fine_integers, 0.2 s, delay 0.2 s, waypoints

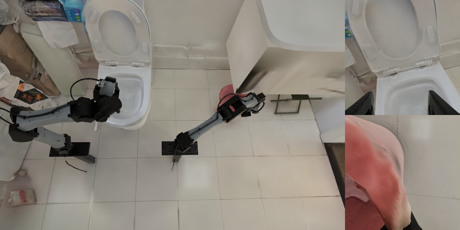R 276 -764 249, 9 -4 -99, -99 -8 -9, 3. L 218 26 727, 97 -5 -26, -11 -97 -23, 52. Camera -256 -205 1505, 38 -6 -92, -2 -100 5
27643,-76380,24896,-22837,21081,-1485,333,21795,2638,72662,-23735,3570,-18405,5207

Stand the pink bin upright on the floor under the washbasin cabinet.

28373,-76940,24364,-22892,21052,-1473,0,21740,2672,72588,-23696,3655,-18433,5227
